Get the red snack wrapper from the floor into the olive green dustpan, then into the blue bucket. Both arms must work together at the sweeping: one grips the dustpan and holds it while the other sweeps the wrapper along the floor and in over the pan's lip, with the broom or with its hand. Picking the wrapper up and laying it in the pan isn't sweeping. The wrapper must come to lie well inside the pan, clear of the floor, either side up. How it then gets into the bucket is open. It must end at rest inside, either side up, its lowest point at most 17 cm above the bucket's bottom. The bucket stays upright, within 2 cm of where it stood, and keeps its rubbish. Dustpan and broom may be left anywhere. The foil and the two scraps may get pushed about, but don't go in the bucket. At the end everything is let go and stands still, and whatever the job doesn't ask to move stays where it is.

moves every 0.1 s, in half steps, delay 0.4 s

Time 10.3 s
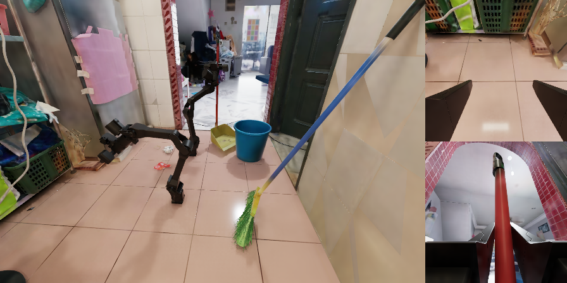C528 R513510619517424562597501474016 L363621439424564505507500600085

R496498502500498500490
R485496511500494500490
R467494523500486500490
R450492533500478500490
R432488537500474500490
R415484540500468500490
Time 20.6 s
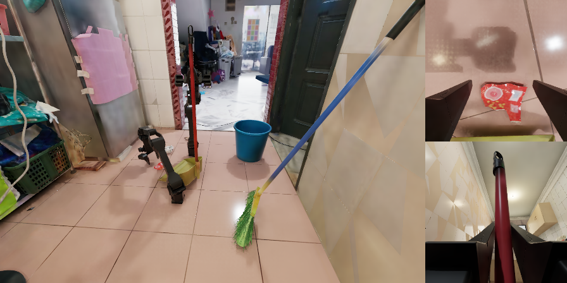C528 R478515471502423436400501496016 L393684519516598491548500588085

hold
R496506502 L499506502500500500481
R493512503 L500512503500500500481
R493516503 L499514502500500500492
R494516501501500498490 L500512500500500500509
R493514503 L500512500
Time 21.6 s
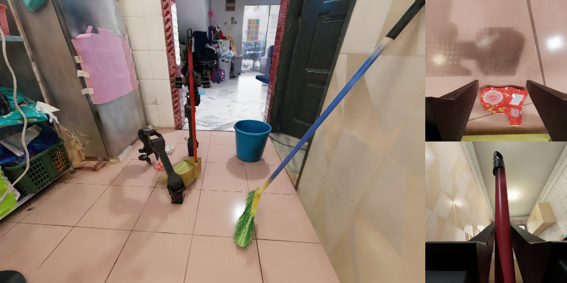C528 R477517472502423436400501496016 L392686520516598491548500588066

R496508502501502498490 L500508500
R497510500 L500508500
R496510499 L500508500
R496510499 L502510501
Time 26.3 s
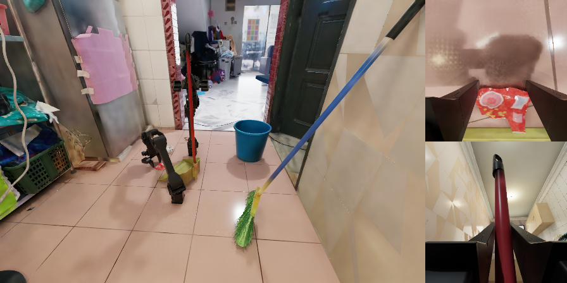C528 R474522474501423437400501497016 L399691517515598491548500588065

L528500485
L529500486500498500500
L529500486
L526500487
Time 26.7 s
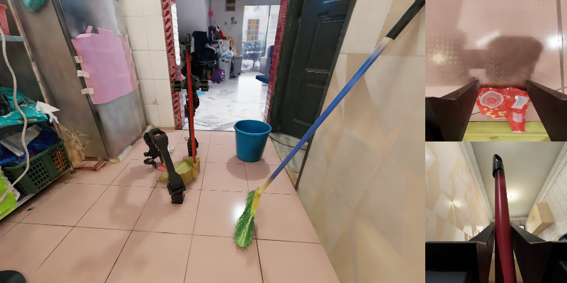C528 R474522474501423437400501497016 L403691514515598491548501588065

L525500489
L525500489501498498500
L528500488
L528500485
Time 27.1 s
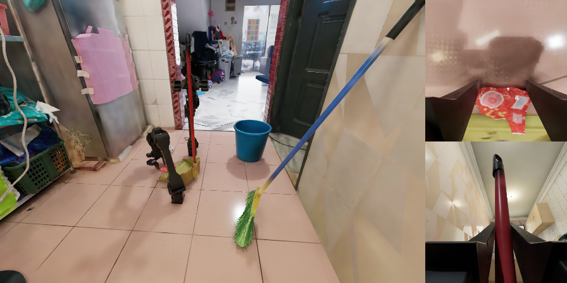C528 R474522474501423437400501497016 L410691511515598491547501588065

L529500486
L529502486
L528500488498498499500
L526500487
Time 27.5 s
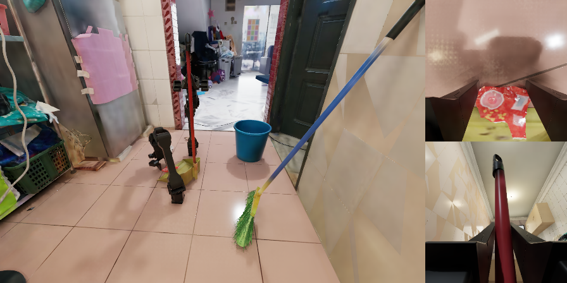C528 R474522474501423437400501497016 L415691509516598492546500589065

L526498487
L528496485
L528494485
L526494487
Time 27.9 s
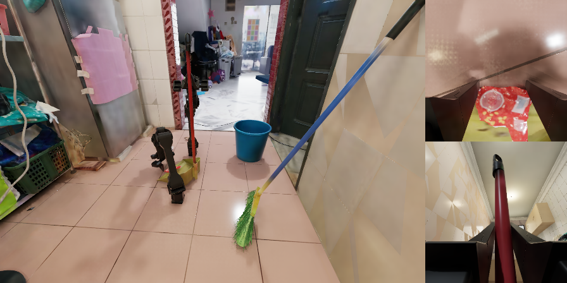C528 R474522474501423437400501497016 L419691507515598492545500589065

L525492489
L526492487
L526494487
L523494489
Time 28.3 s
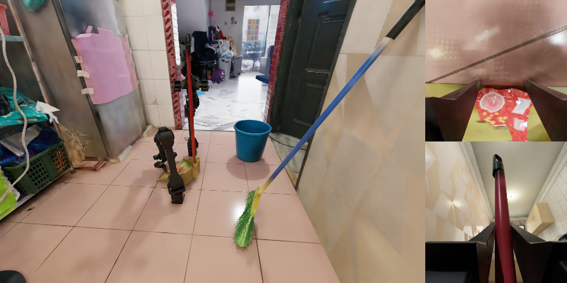C528 R474522474501423437400501497016 L424690504516598491545501589065

L524496490
L525498489
L528502485
L528502485
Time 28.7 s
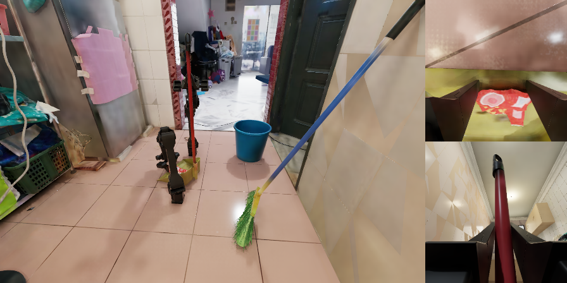C528 R474522474501423437400501497016 L430689501516598491545501589065

L526502487
L517502493
L515500493
L516502492
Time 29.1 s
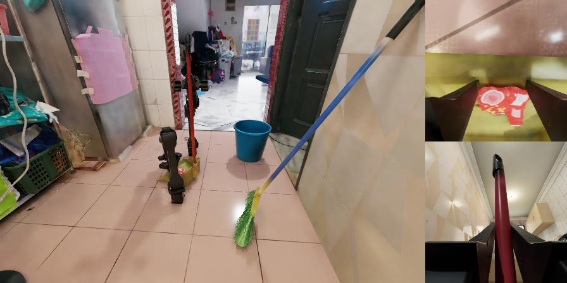C528 R474522474501423437400501497016 L435689498516598491545501589065

L519502491
L516502492
L511496495500500497516
L504490498500500497516
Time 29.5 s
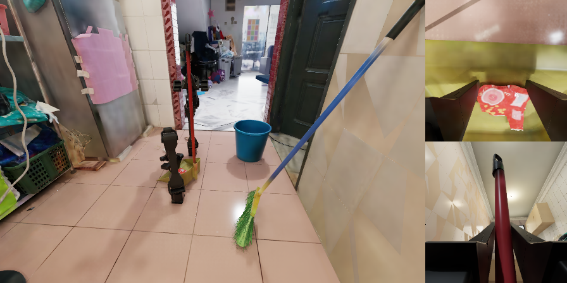C528 R474522474501423437400501497016 L438689497515598491545501589065

L500486500500500500509
L499486502
L498488499
L498488499
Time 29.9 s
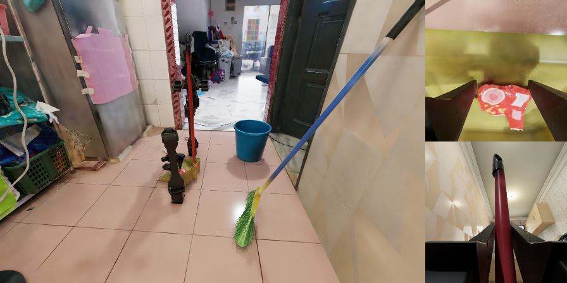C528 R474522474501423437400501497016 L440688496516598491545501590083

L499488502
L499488502
L499490502
L500490500
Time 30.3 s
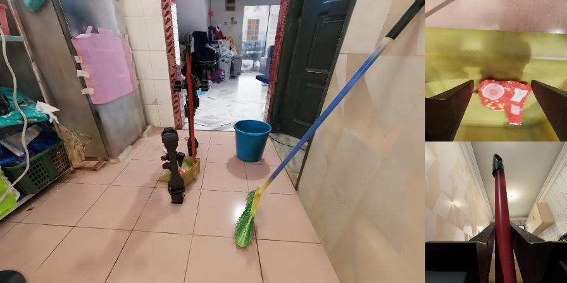C528 R474522474501423437400501497016 L440686496516598491545500589080

L499490502
L499490502
L499488502
L497488500
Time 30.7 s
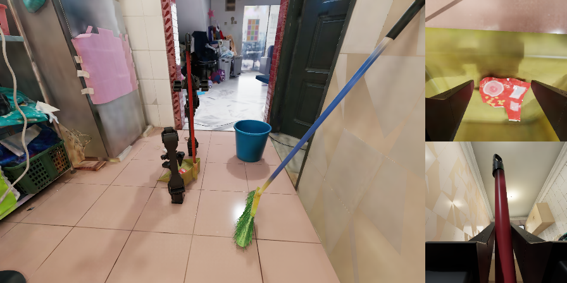C528 R474522474501423437400501497016 L440684496516598492545500589080

L499488502
L500492500
hold
hold
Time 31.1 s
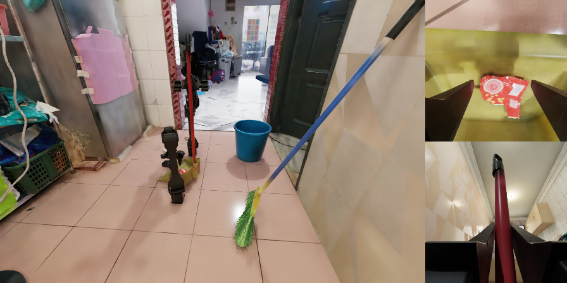C528 R474522474501423437400501497016 L440682496516598491545500589080

hold
hold
L492494501504496501500
L465476507513488506500
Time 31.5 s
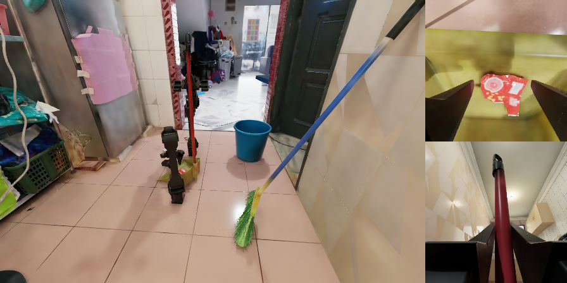C528 R474522474501423437400501497016 L440681497516598492545500589080

L431454507522476513500
L398428501532466520500
L376408485539458528500
L361388465543450536500
L360376437541446542500
L373368412538444547500
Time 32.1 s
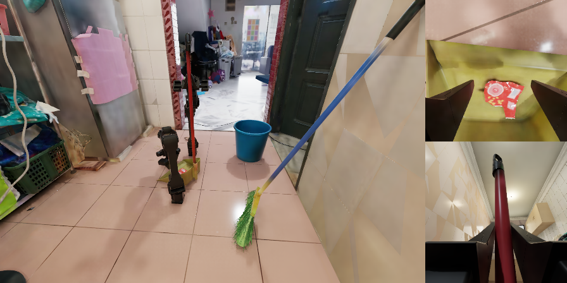C528 R474522474501423437400501497016 L428673497508599507532491594080

L395370396534446546500
L421378390528450544500
L445396397519456538500
L469420419512466531500
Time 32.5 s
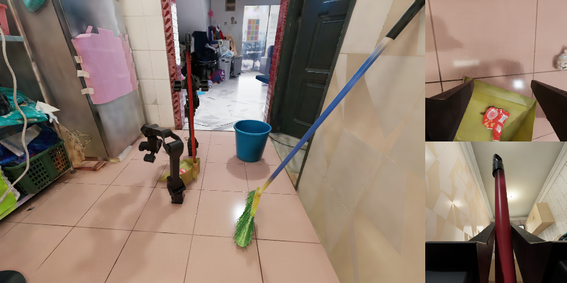C528 R474522474501423437400501497016 L403653489479593530506471596080

L487452449508480520500
L497480480504492508500
L498496496
hold
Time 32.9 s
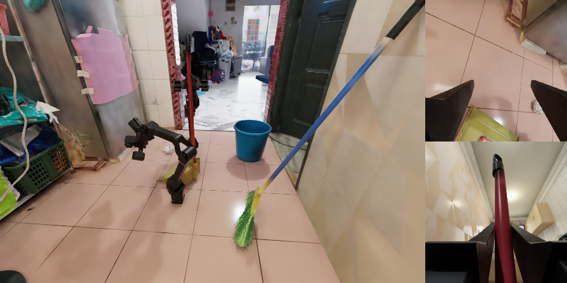C528 R474522474501423437400501497016 L388631469444576532486454588080

hold
hold
hold
R500502500500502500540
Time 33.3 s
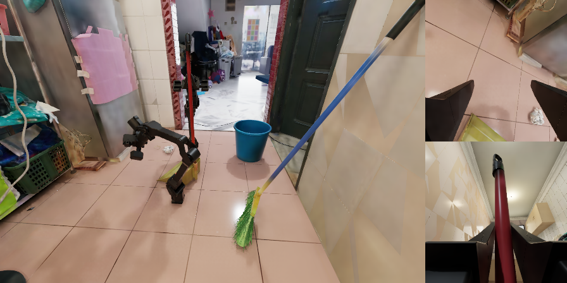C528 R474522474501423437400501497016 L386626465437572529484451586080

R501502498500500500540
R500500500500500500540
R501494506500500500540
R500494507499500502526
R499496504497500500517
hold
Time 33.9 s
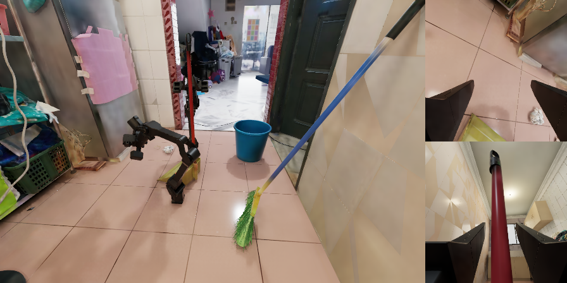C528 R474523472500424435400502497060 L386626465437572530484451586080

hold
R500502497
hold
hold
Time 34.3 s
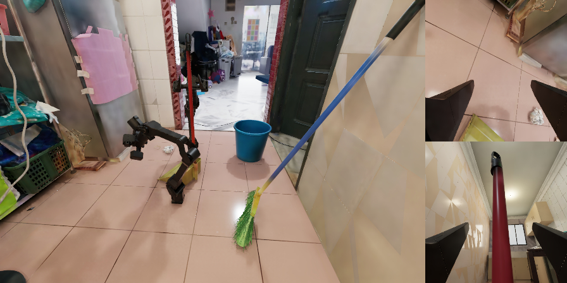C528 R474522473500423436400502497087 L386626465437572530484451586080

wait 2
R494500505502498497500
R483500517509494494500
R463500538514492490500
R452504557519488484500
R448512569522486479500
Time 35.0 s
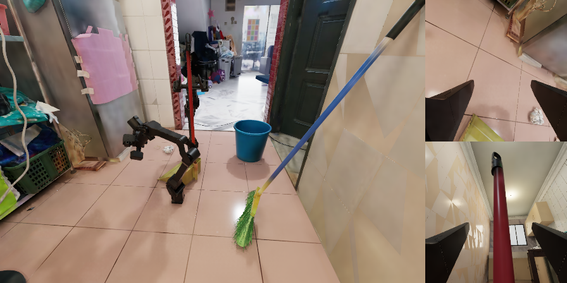C528 R474522473501424435400502497086 L386626465437572530484451586080

R452522574522486476500
R461526573520490475500
R473526559517492480500
R485518538512494486500
